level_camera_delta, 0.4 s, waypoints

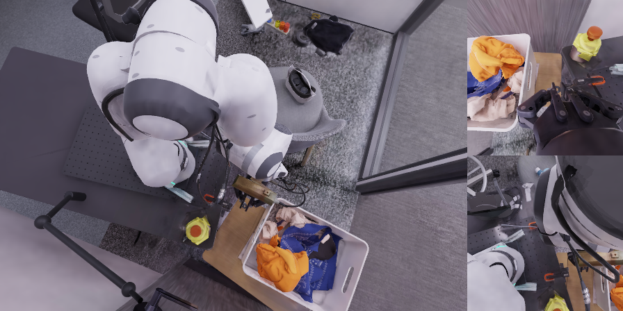R 39 927 49, -28 75 -60, -89 3 46, 18. Camera 1094, 0 97 25, 100 0 0

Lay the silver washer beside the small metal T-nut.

R500612476499495505482
